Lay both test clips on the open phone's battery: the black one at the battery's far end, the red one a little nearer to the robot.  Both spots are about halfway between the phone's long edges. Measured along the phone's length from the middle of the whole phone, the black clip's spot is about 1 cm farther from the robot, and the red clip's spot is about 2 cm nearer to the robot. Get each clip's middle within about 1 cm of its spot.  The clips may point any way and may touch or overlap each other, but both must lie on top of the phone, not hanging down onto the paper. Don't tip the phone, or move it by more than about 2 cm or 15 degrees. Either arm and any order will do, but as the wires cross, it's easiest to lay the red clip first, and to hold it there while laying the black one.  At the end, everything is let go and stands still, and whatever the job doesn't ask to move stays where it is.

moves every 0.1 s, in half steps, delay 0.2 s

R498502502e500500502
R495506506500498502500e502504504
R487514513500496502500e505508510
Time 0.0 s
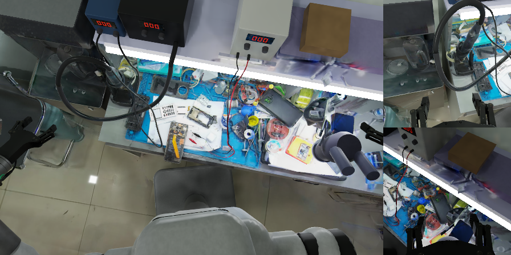C580 R607642282464558573589498546072e619648170 L392677287527558577595496469072e400679175

R480520522500494502500e507512515
R470526529500492504500e508516519
R461532533501490506500e510518523
R453536536501488506500e510520527
R443540539503486506500e511522533
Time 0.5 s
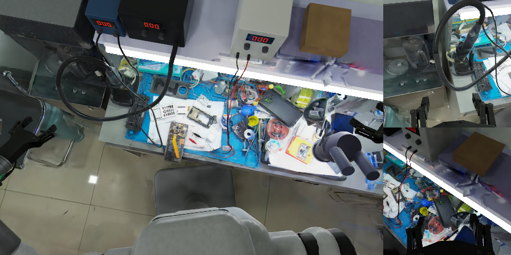C580 R600649288457557570586502551072e620651174 L392677287527558577595496469072e400679175

R433540540503484506500e511522537
R423542541501482506500e514522543
R415542539501480506500e514520547
R407540536500480504500e514518549
R402540532500480504500e512516549
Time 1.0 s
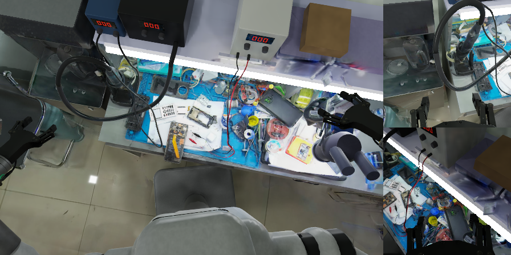C580 R585659297446554564579505562072e623656182 L392677287527558577595496469072e400679175

R396538527502480504500e512514549
R393538519502480504500e510510549
R393538511500480502500e510506551
R394538505500480500500e511502553
R395538497500480498500e510500551
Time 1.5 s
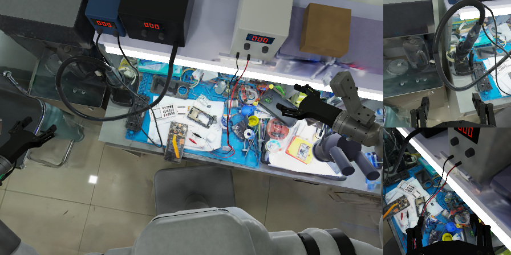C580 R560670303435553555567507574072e626659194 L392677287527558577595496469072e400679175

R401538490500482498500e510496549
R408538484500484498500e508492545
R418540479498484498500e508490544
R426540474498486496500e508488542
R436538473497488494500e507486540
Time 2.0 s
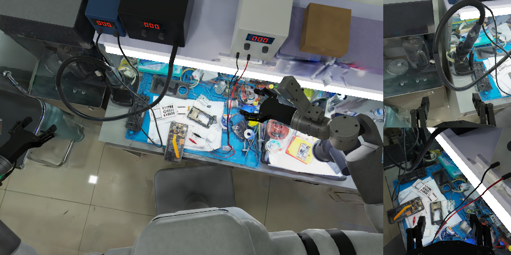C580 R536680301428554544556507583072e628658206 L392677287527558577595496469072e400679175

R443538471497490494500e507484536
R453538472497492494500e507484530
R463538469496492494500e504484526
R472534472497494494500e504484522
R478530476497496494500e504484520
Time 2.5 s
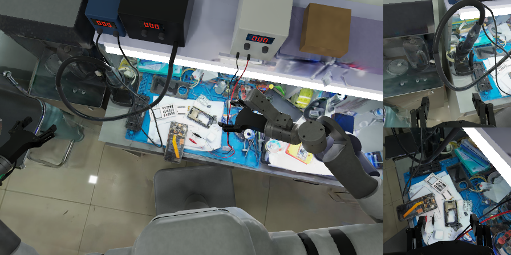C580 R523690294428559536549507587072e629654214 L392677287527558577595496469072e400679175

R482528475497498494500e503484516
R488522481e503486512
R493518485498498496500e503488510
R495514490e501492510
R498508496e501496506
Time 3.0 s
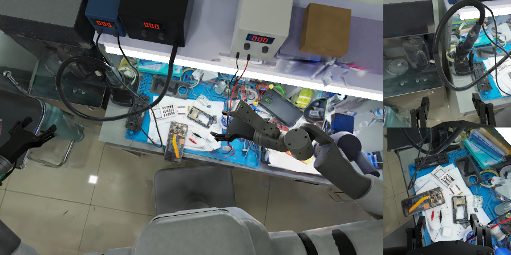C580 R519697288429562533548507588072e630651217 L392677287527558577595496469072e400679175

Re500498502
hold
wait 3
R500502502e498504500
R498510502e496516496
R494520504502500500500e489532493
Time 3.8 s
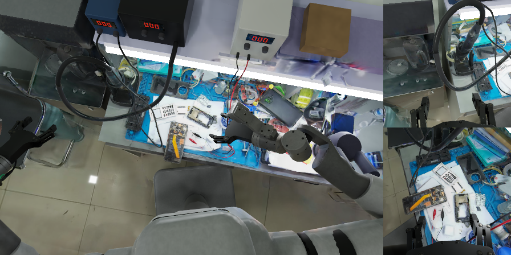C580 R519698288430563533548507588072e630652218 L392677287527558577595496469072e400679175

R490530503e483548487
R486540499502500502500e476560482
R482548500e468570475
R477558494500502502500e459576469
R475564494500504500500e451578464
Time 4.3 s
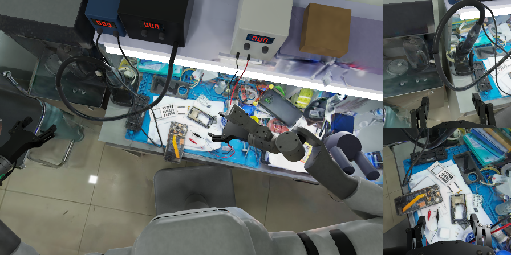C580 R517706289431562536548502588072e625663214 L392677287527558577595496469072e400679175

R471568486498504498500e444578461
R469570485496504498500e436576455
R466570479494506499500e430570452
R466570475494506497500e427562450
R463564471494506497500e425552450
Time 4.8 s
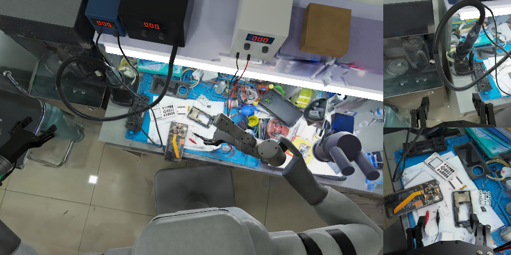C580 R511723289435564541552499585072e611681205 L392677287527558577595496469072e400679175

R463558471492506497500e426544452
R463552469492504495500e430536458
R466544473492504497500e437526463
R470534474492504499500e447518468
R478526480494502499500e460512477
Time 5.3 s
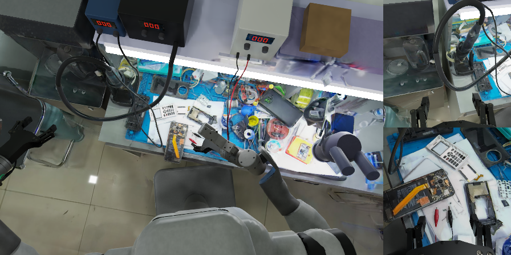C580 R503737283441569542557499582072e594691194 L392677287527558577595496469072e400679175

R485514485e477506486
R493506493e490502495
R496502496
R498502496
hold
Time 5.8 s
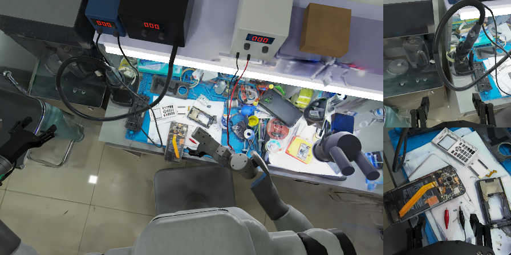C580 R501740281442570541557500582072e589693190 L392677287527558577595496469072e400679175

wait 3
R498502500500500500460
R498504502500502500460
R496506500500502500461
R498506502500500500480
R498506502500500498491
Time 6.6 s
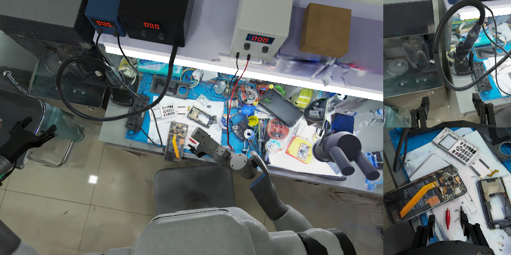C580 R500740280442570541557500582031e588694190 L392677287527558577595496469072e400679175

R498506502
R496506502
R498506504
R499504506
R499504506
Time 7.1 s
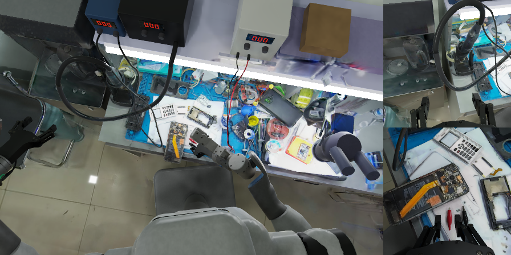C580 R500742280442571540557500582022e587694190 L392677287527558577595496469072e400679175

R499504506
R499504506
R499504506500502500500
R499504506
R498504504
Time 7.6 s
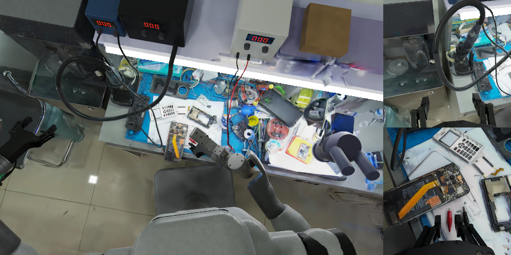C580 R499744281442571540557501582022e587694191 L392677287527558577595496469072e400679175

R498504504
R498504504
R500506504
R500506504
R500506504
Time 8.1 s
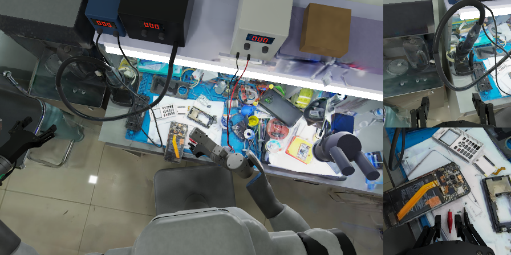C580 R499745281442571540557501582022e586694191 L392677287527558577595496469072e400679175

R500504504
R500504504
R498504504
R498506504
R500504504
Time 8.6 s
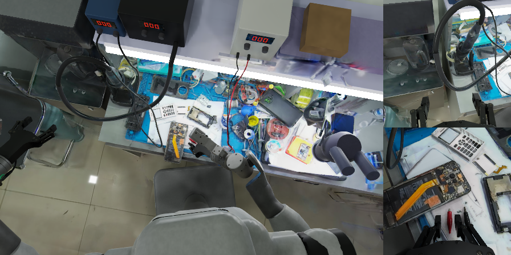C580 R499747281442571540558501582022e586694191 L392677287527558577595496469072e400679175

R500504504
R500506504
R500504504
R500502504
R500504504
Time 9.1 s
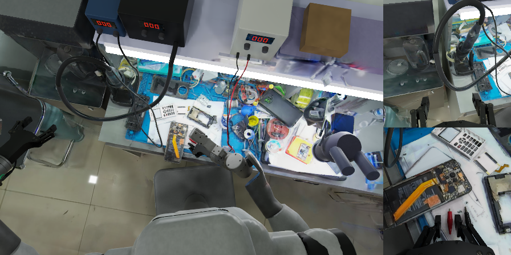C580 R499748281442571540557501582022e586695191 L392677287527558577595496469072e400679175

R500502504
R500502504
R500504504
R500504504
R500504502
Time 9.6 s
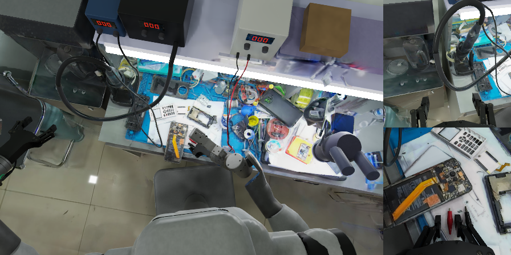C580 R499749281442571540557501582022e586695191 L392677287527558577595496469072e400679175

R500500500
hold
hold
hold
R500500502500500500477
R500500500500500500477
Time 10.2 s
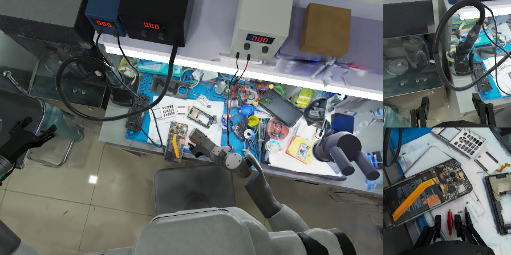C580 R498749281442571540558501582017e585695191 L392677287527558577595496469072e400679175

R500500500500500500488
R500500502500500500492
R500500502500500500492
R500500502500500500492
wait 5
R492468497
R485438493
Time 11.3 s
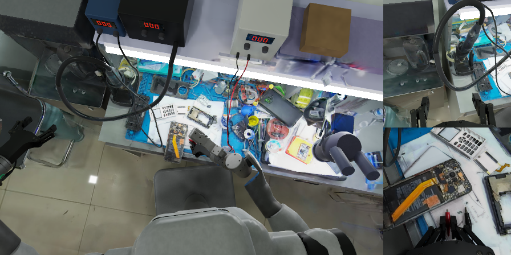C580 R498748281443571540558501582008e586695192 L392677287527558577595496469072e400679175

R473446494504492502492
R469474491502482502492
R471490488502480500492
R482494496502486500492
R479500492500486500492
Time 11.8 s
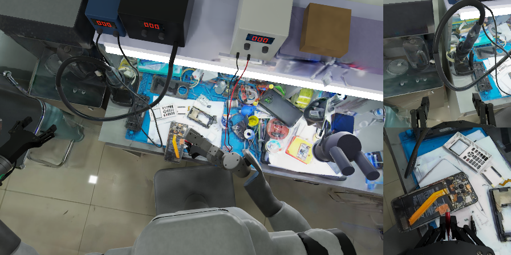C580 R493740279439571535550500587008e586696196 L392677287527558577595496469072e400679175

R477502490500484500492
R475500490500482500492
R479500494500484500492
R484500497502488500492
R486502495502490500492
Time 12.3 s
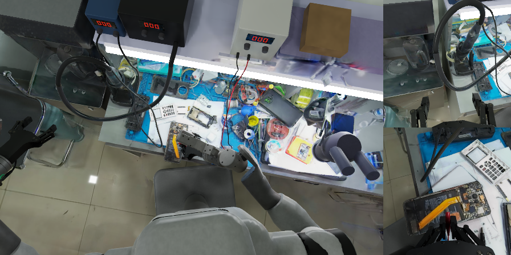C580 R487740277435571527539501592008e587696202 L392677287527558577595496469072e400679175

R485506493500492500492
R487506493500492500492
R487504493500492500492
R488504495500492500492
R490504495500494500492
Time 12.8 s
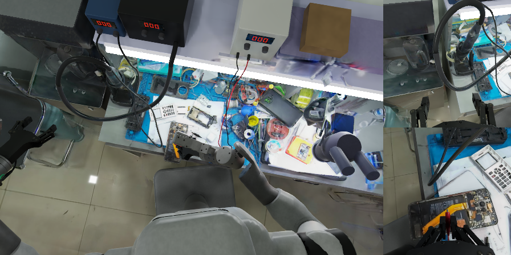C580 R484741276433571523533500594008e587697206 L392677287527558577595496469072e400679175

R492502497
R492502497
R492504497
R494506497
R496506498
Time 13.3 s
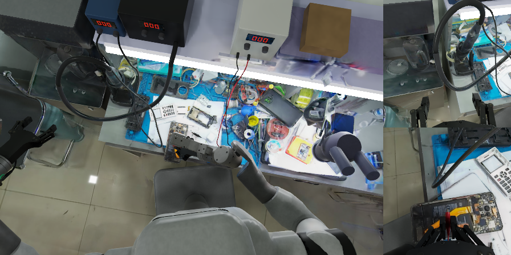C580 R482742275433571521531500595008e587697207 L392677287527558577595496469072e400679175

R496506498
R496504498
R496504498
R496506498
R496506498
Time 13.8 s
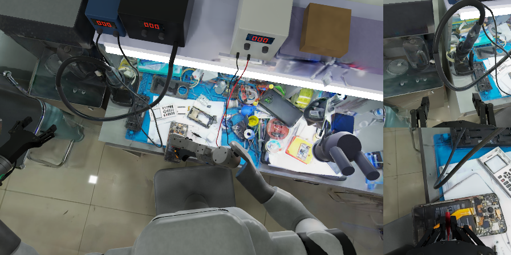C580 R482744275432571521530500595008e586697207 L392677287527558577595496469072e400679175

R496506498
R496506500
R496506498
R496504498
R496504498
